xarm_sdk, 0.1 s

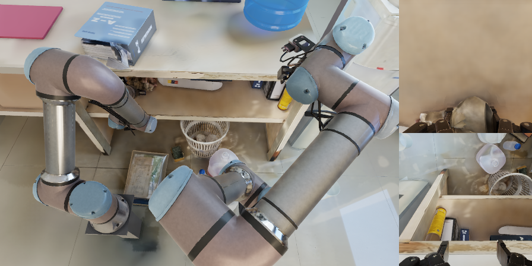R 374 -359 813, 48 0 -88, 0 100 0, 67. L 661 314 407, 71 1 -71, -2 100 0, 51. Camera -198 -49 1362, 53 0 -85, 3 -100 2
right.set_servo_cartesian([373.8, -358.9, 813.2, -180.0, 28.5, -179.8])
right.set_gripper_position(646)
left.set_servo_cartesian([661.0, 314.0, 406.7, 179.8, 45.0, -179.2])
left.set_gripper_position(499)

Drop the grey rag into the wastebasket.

right.set_gripper_position(642)
left.set_servo_cartesian([613.2, 311.0, 449.7, 179.9, 42.5, -181.4])
left.set_gripper_position(114)
